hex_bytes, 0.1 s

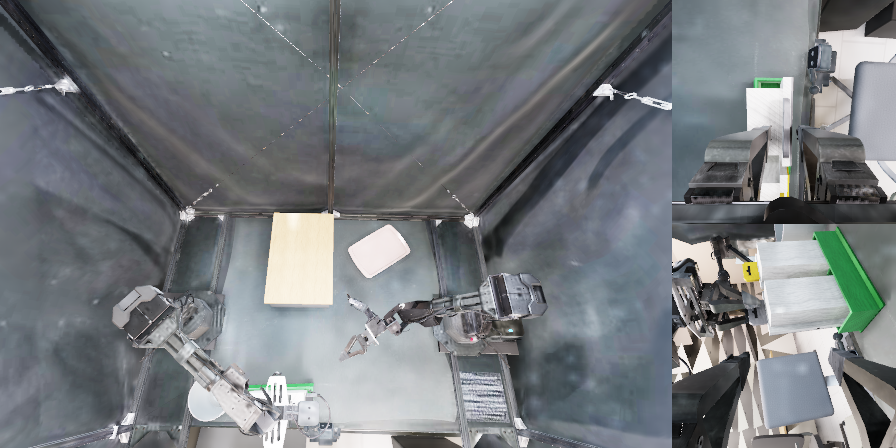R 47 958 44, -83 19 -52, 17 98 9, 61. L -105 942 -84, 22 98 -3, 4 -4 -100, 23. Camera 1135, 2 90 44, 100 -3 0

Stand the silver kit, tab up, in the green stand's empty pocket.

8008008008008008000488008008008008008009EA
